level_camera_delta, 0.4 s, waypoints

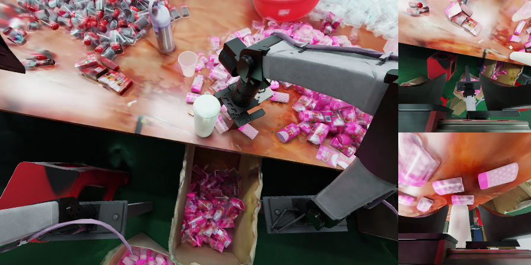R 91 513 236, -4 100 -3, 50 -1 -87, 80. L -361 248 215, 1 88 48, 100 -1 0, 87. Camera 558, 1 94 34, 100 -1 0

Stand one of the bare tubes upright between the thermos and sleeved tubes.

R489531496495501508499 L500500500
